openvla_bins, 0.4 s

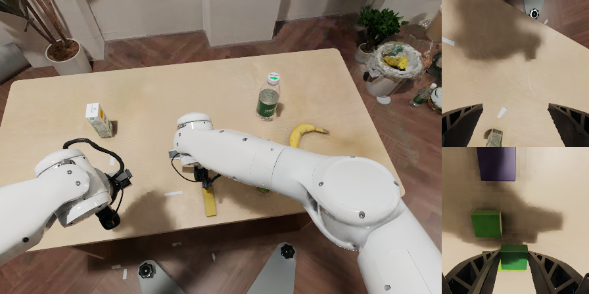R -68 18 828, -6 15 99, -99 14 -9, 26. L -272 107 668, -20 20 96, -82 50 -28, 70. Camera 772, 1 -48 -88

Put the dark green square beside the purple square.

128 130 132 128 128 128 51 128 128 128 128 128 128 225
